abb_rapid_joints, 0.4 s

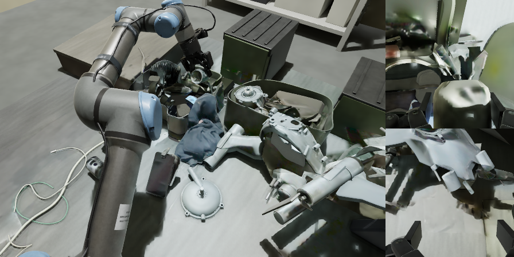R joints -71 -55 -112 -76 83 14, 379 -386 412, 47 2 -88, 4 -100 0, 88. L joints -64 -152 -20 -106 64 19, 851 479 167, 7 -46 -88, 14 -87 47, 66. Camera 136 0 822, 52 39 -76, 60 -80 1
T_ROB_R: MoveAbsJ [-71.3,-54.7,-112.3,-75.9,82.9,14.0], vmax, fine, tool0;
T_ROB_R: g_MoveTo 87.6;
T_ROB_L: MoveAbsJ [-63.6,-152.1,-20.5,-106.4,63.9,18.6], vmax, fine, tool0;
T_ROB_L: g_MoveTo 65.8;

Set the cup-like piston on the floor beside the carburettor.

T_ROB_L: MoveAbsJ [-63.5,-142.2,-35.0,-101.6,67.6,29.1], vmax, fine, tool0;
T_ROB_L: g_MoveTo 25.2;
